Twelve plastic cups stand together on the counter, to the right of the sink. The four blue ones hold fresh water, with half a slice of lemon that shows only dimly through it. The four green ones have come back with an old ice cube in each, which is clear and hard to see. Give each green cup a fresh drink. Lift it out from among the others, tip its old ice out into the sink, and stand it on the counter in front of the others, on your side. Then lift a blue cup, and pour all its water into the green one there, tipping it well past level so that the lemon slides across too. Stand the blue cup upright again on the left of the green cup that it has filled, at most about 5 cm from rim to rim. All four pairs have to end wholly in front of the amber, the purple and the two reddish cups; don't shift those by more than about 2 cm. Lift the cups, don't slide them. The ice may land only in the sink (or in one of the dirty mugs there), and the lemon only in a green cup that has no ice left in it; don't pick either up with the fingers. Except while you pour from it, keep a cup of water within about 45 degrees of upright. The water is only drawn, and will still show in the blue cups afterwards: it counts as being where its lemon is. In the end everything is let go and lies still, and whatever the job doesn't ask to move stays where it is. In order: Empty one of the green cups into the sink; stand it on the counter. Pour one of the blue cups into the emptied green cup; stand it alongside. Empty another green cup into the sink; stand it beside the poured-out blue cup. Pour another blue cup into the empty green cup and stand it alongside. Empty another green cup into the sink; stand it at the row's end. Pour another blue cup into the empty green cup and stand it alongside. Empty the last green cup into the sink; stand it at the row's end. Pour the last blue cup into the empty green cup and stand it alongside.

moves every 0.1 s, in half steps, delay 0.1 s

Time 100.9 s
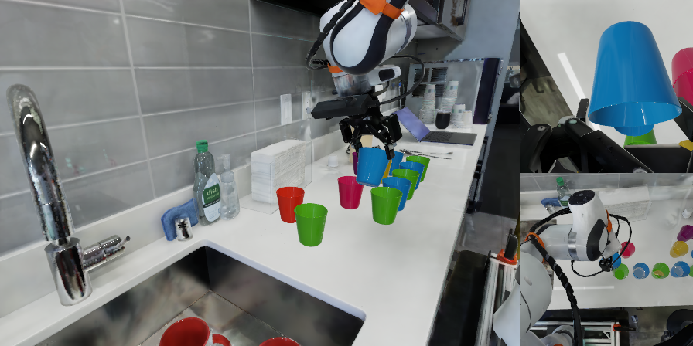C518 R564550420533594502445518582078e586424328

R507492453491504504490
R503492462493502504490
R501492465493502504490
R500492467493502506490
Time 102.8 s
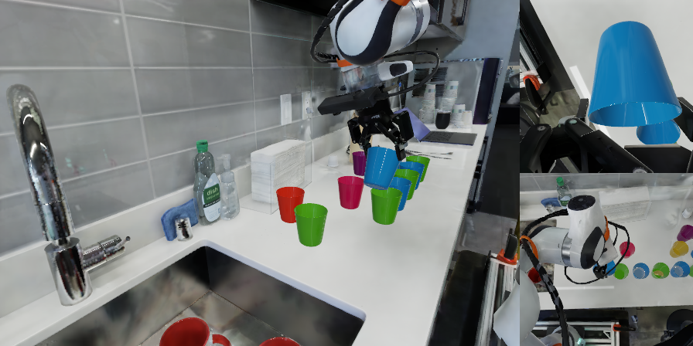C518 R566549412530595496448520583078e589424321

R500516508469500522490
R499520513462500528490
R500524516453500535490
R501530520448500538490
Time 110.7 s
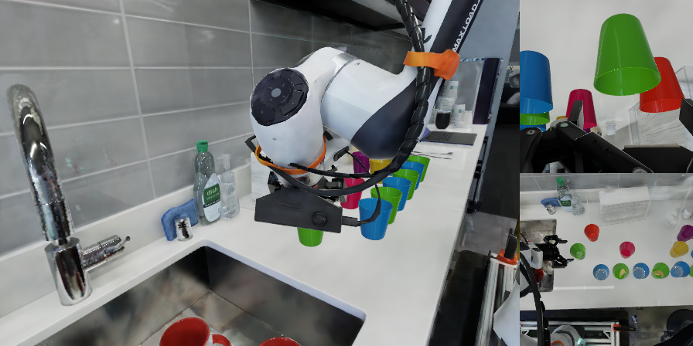C518 R519565396523569568406498533088e574426330

R494504493495492497500
R494504493493494498500
R497504495495494497500
R497502497496496499500
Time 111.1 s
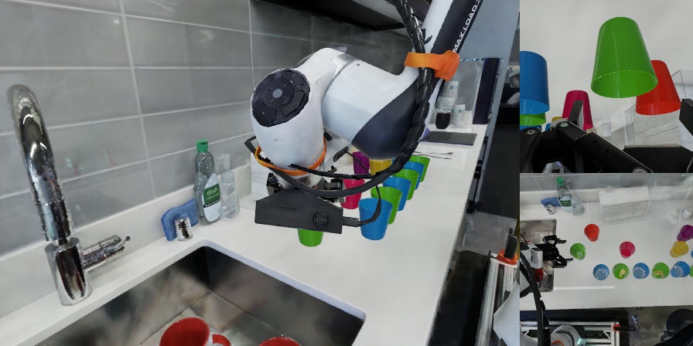C518 R519565396521570568405499530088e574426330

hold
hold
hold
hold
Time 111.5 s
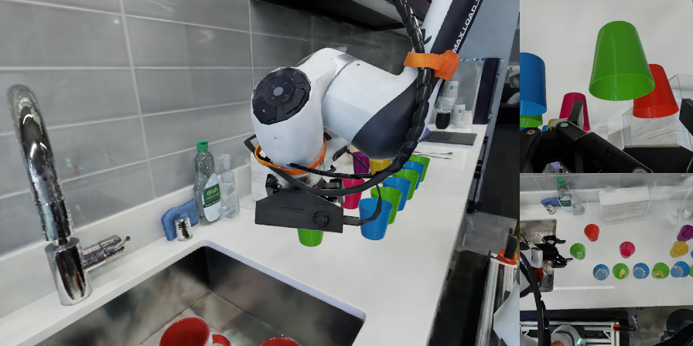C518 R518566395520571568404500529088e574426330

hold
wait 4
R500512506
R497524513
R502542522
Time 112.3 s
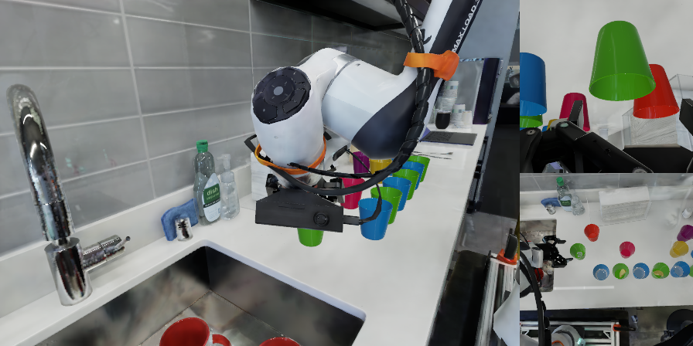C518 R518566396521571567404500529088e574426331

R503560530
R507562537
R510558541
R509546545
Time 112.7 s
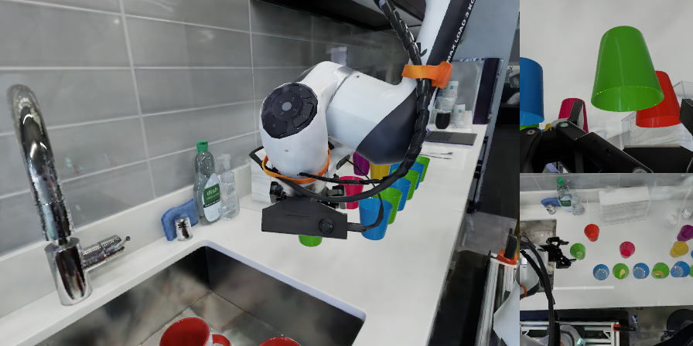C518 R520570398520571568404501527088e572427336

R508534548
R507522544
R505516538504504501500
R501512529
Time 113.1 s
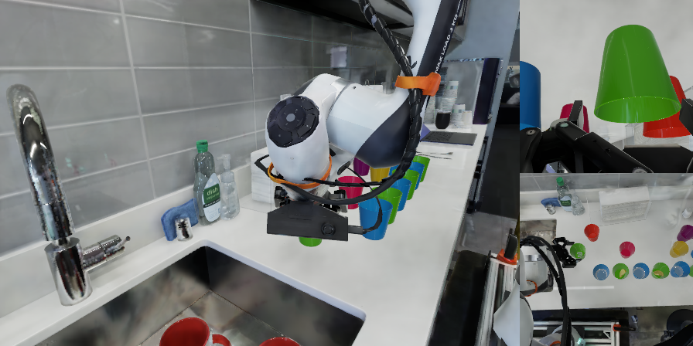C518 R522575403521572566404502528088e570429343

R497510519
R496508516
R495508514
R497508513
R497508513
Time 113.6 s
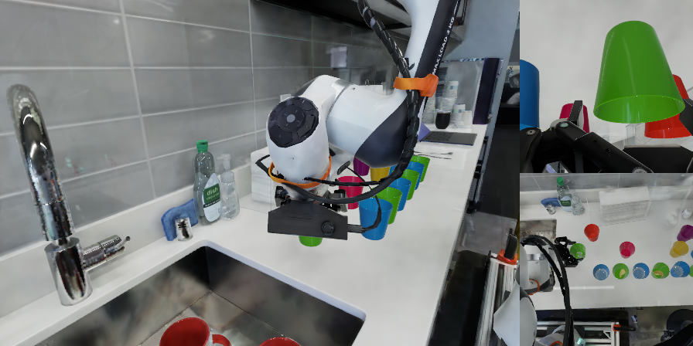C518 R523576405521572566404502528088e570429345

R497508511
R496508507
R497504503500502502460
R498502500500500502460
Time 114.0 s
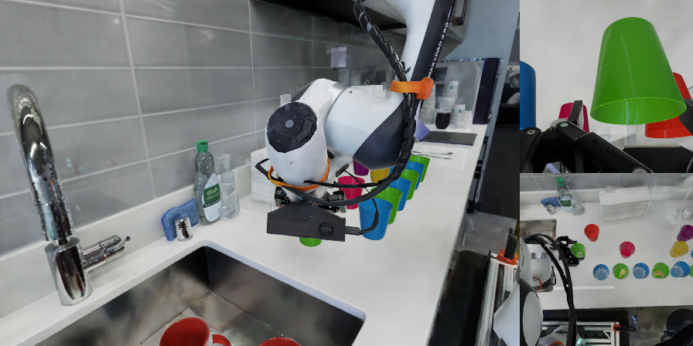C518 R522577406521571567404501529086e569430347

R500498498500500500460
R501498498500500500460
R501476498500500500460
R502454500500500500460
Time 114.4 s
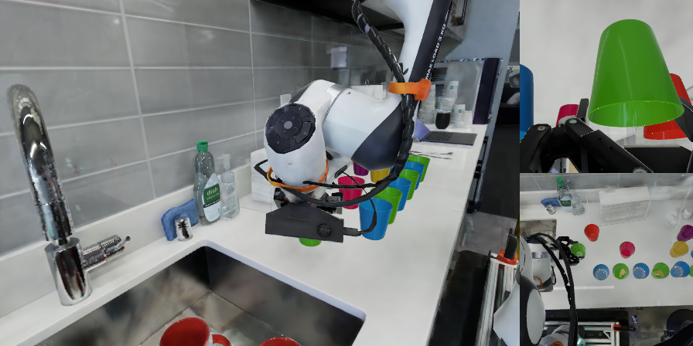C518 R522577406521571567404500529078e569430347

R504418499
R504386499
R502366483494496501490
R504358466493496504490
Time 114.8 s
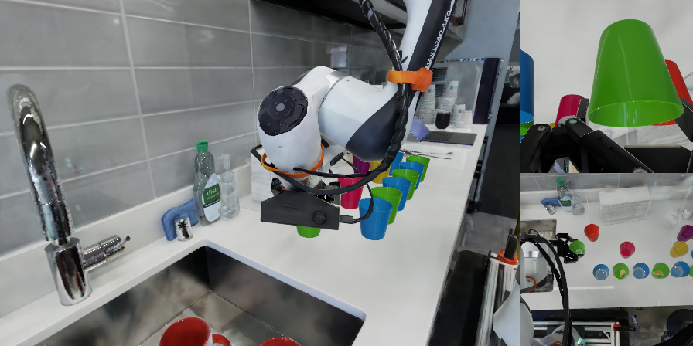C518 R521570407523572566405501532078e572428340

R501374432484496508490
R496394402476496512490
R487428365464496520490
R479454342454496524490
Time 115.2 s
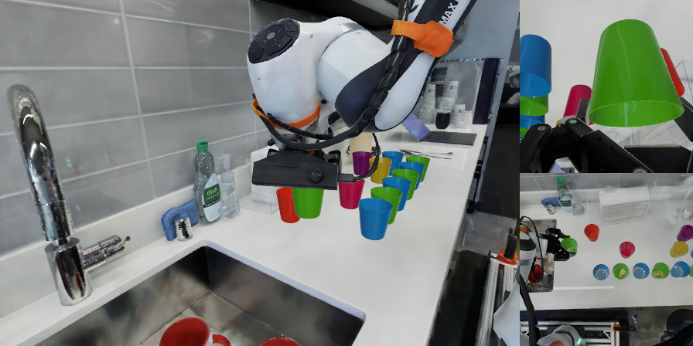C518 R519555398523579557406503534078e582425320

R473476327448496530490
R467488321444498531490
R462502324441498529490
R456512327439500530490
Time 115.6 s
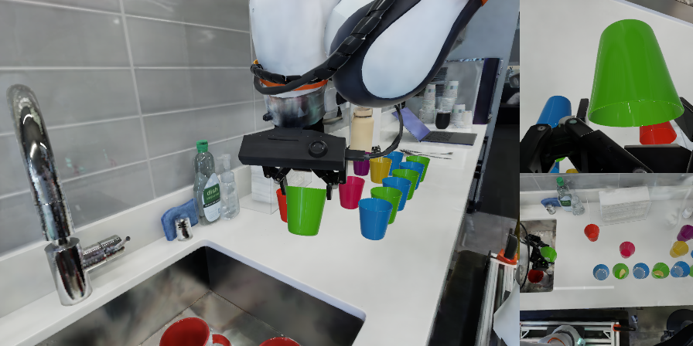C518 R514553372514593533407501536078e594425310

R448530334437500528490
R439542340437502528490e495492563
R430554355439502528490
R427562366443502527490
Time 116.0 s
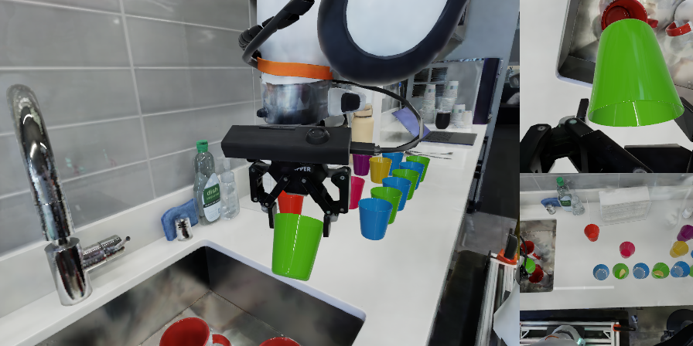C518 R507558346502600502407501537078e598425315

R433560391450502523490
R438554410458502521490
R452532448473502515490
R462514479486502512490
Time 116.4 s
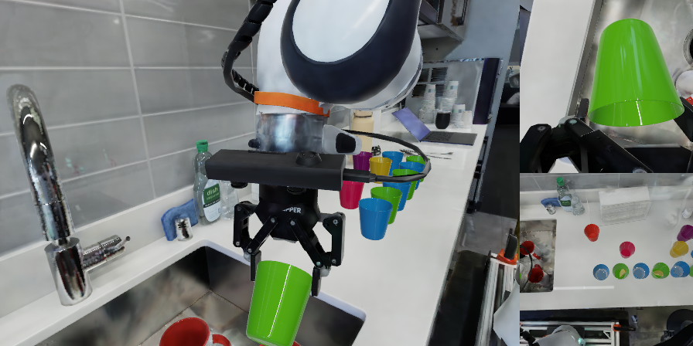C518 R500567328494597476408503538078e588424323

R468498498494502510490
R474490504499502511490
R478488503499500511490
R480488503499500511490
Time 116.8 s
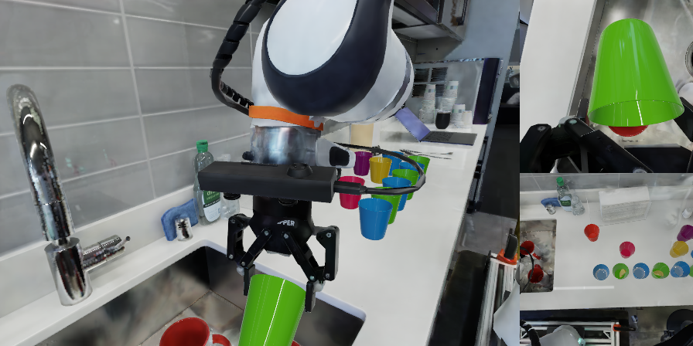C518 R498570326493596473408504538078e583424324

R484490504500500506490
R490492502
R496494501
hold
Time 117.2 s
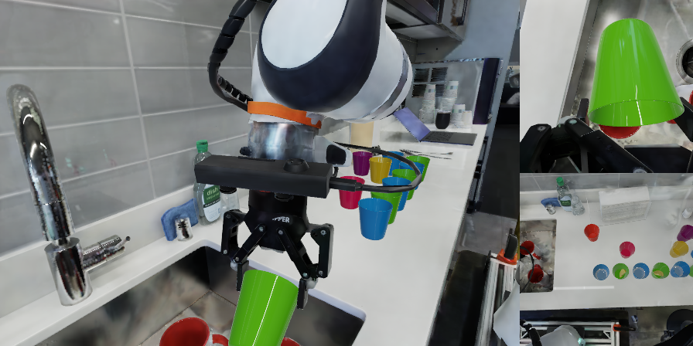C518 R495568326490596473408501539078e583424325

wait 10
R504500501
R504502501
R504500499489500505490
R503500497478500510490
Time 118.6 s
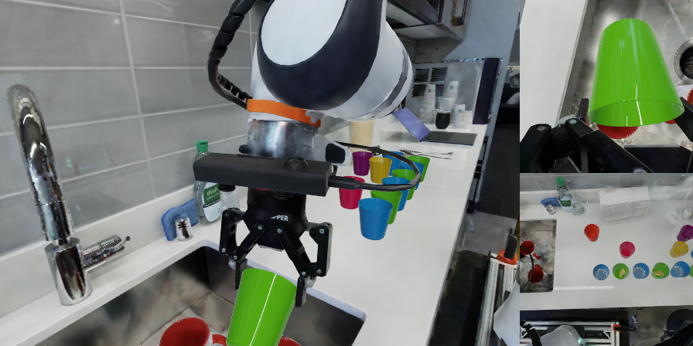C518 R495568326489595472408500538078e584424325

R500498494461500516490
R500496492449498519490
R495494489438498524490
R489496490433498527490
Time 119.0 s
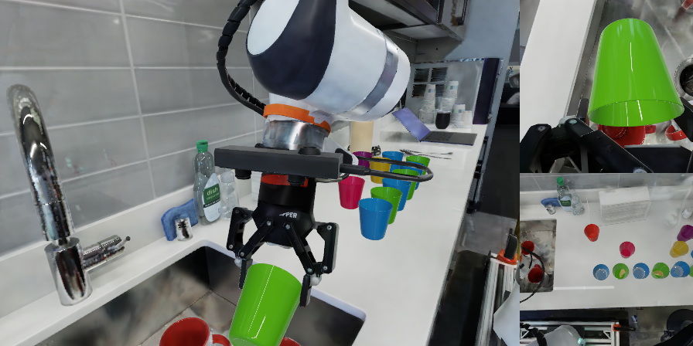C518 R496567325481587455408500539078e583425327

R483498496431498530490
R476502504431500530490
R476508510438500526490
R477514514448500521490
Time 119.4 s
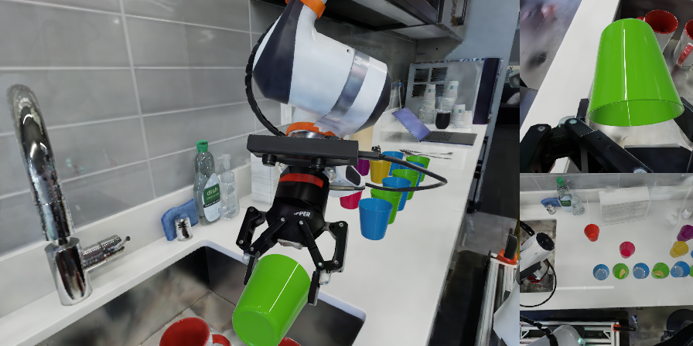C518 R497564322470563428408500538078e577426333

R479518516462500514490
R481518515473500507490
R493516522493502498490
R504510534510504489490
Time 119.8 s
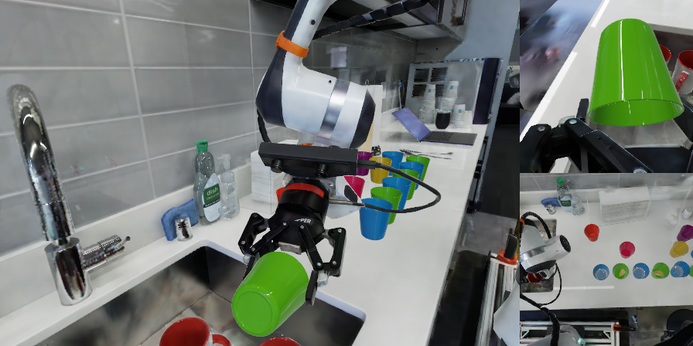C518 R496564323466546418408500538078e567429338

R528502553530506478490
R549496570545508466490
R571484583560512458490
R583472590571514453490
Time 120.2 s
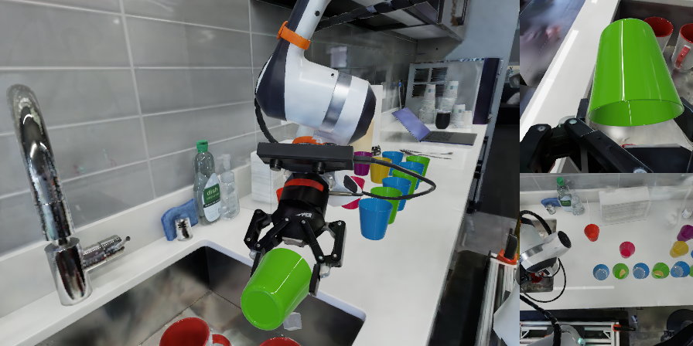C518 R500567331471560426408504539078e572428337

R590472593577516454490
R590474595581518455490
R590484601581520455490
R592492609583520454490
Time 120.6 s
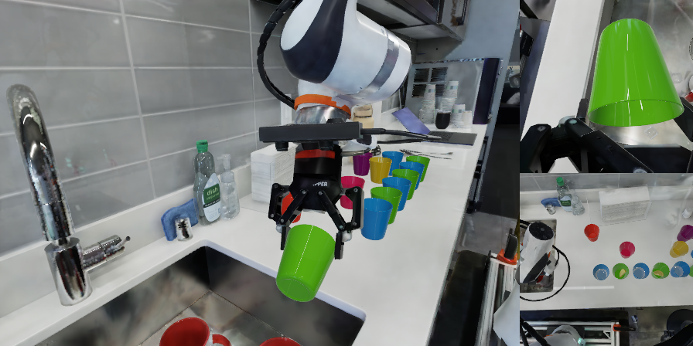C518 R512564344488589455411511545078e593424327

R589504616583520454490
R586510621583518454490
R584514621581518455490
R580516620581516455490
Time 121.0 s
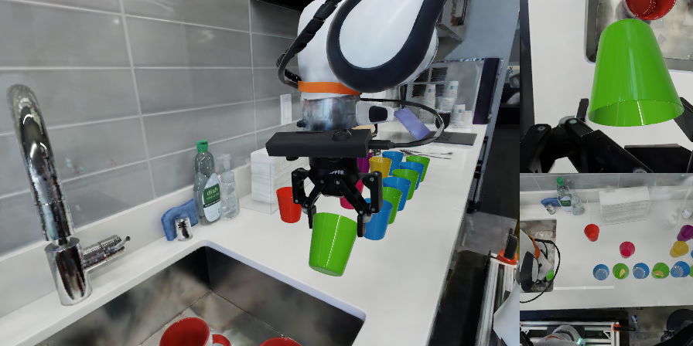C518 R526564361510599496418511556078e600425316

R575516617577514456490
R572518612576514456490
R564528597562512460490
R551536586551512464490
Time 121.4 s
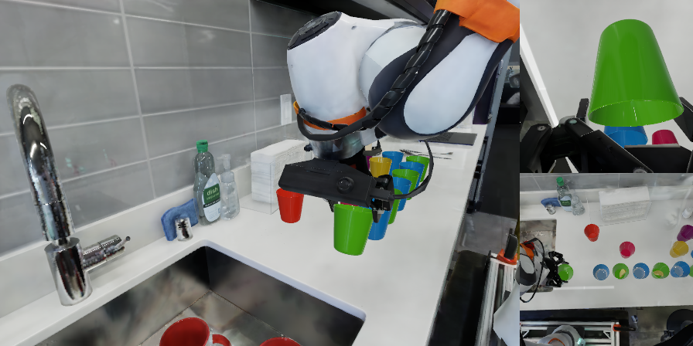C518 R541565379534587536423503564078e591425311

R527548567535508475490
R509556553523508484490
R492562535508506492490
R485564522
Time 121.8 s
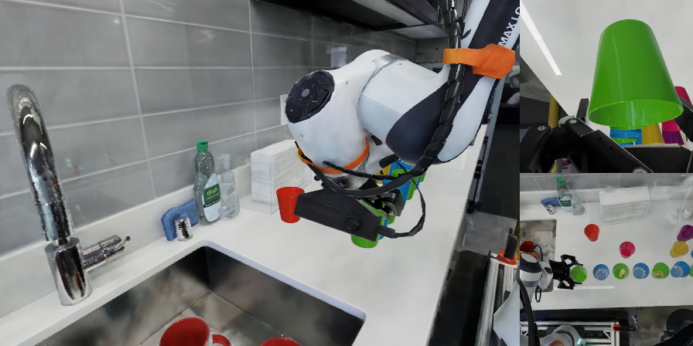C518 R550569389547571552426499567078e580425321

R478554512
R477546506
R478532503
R479524505
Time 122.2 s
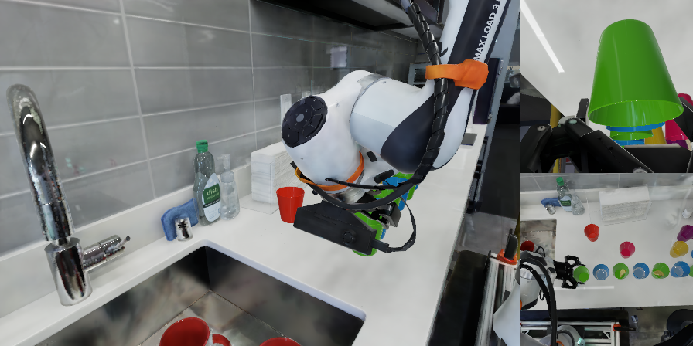C518 R550575391548571552427500568078e575426333

R481518507
R483514506
R483514506
R483514506
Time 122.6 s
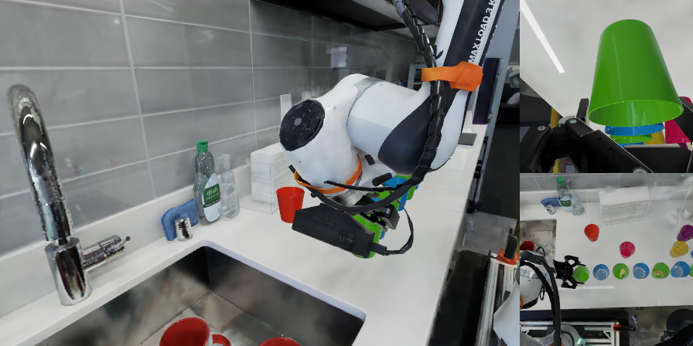C518 R550576391548571552427500568078e574427335

R486512503498500500514
R490512501498500500510
R494508500500500500510
R498502499
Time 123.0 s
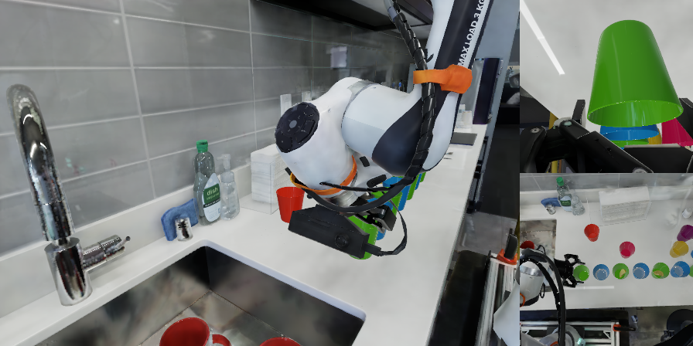C518 R548577392548571551427500568086e573427338

R497480495
R494460491
R490430486
R490402484
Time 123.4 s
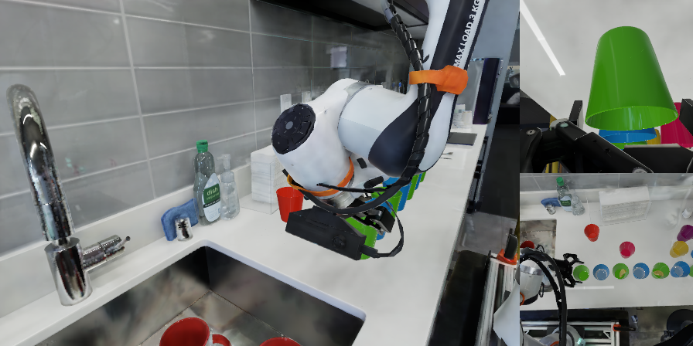C518 R547577391548572550428500569088e573427337

R490394486
R493394487504494499500
R501422487504494499500
R512450489502494500500
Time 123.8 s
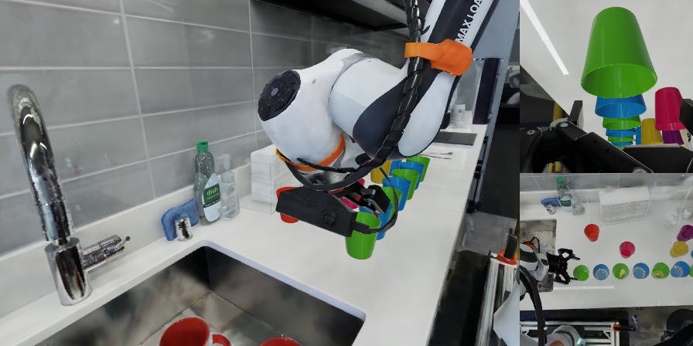C518 R543567390549572549428501570088e577425326

R516472490
R517484487
R514488488
R511488487
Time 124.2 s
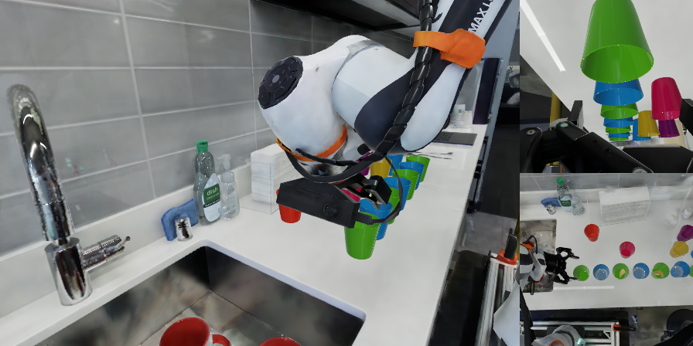C518 R544562389549571551428500569088e580425319

R508486492
R503486497
R500490502
R499496502
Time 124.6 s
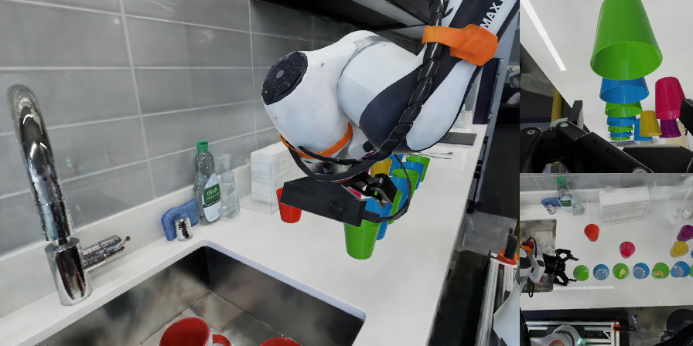C518 R545561388549571551427501568088e582425316

R498504500
R496508499
R496508499
R496506499
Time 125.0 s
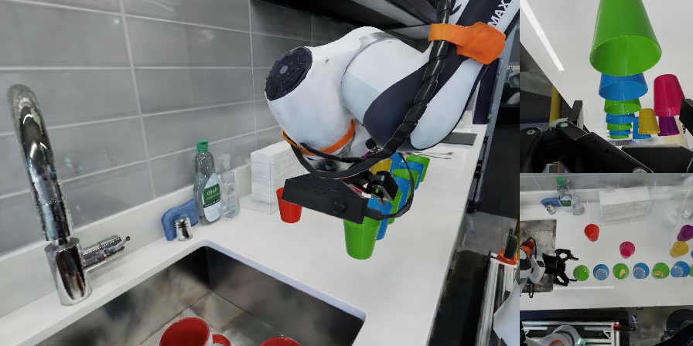C518 R545560388548571552427500568088e584425314

R498506499
R498506500
R498506500
R500506500
R498504500
hold
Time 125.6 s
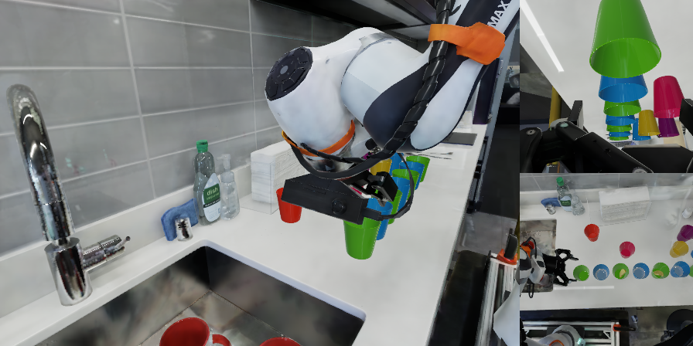C518 R545560388548571552426500568088e583425314

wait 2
R497498503
R497498503
R490500509499502502500e494500510
R468500527494502508500e489498532
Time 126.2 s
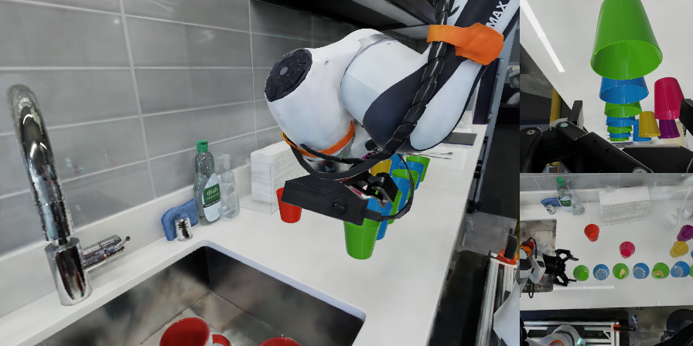C518 R545561388548571551427501568088e583425315

R442502558487504514500e479498563
R419504605479504522500e468500601
R416506664475506525500e459506638
R436512727478508526500e455518672
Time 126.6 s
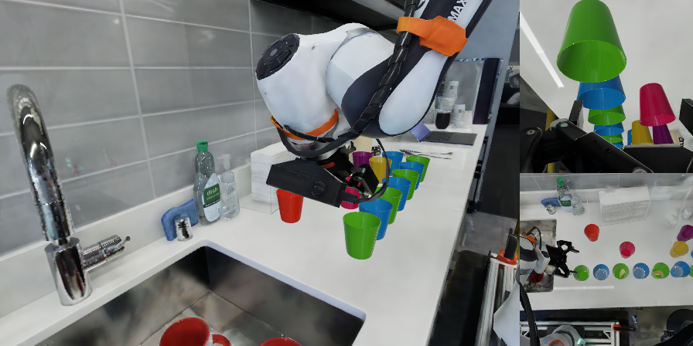C518 R537560396542578546428497569088e582425322

R480522788483512523500e453534698
R500528719489508513500e461532654
R545538744494508508500e466548659
R600538774502506501500e475562661
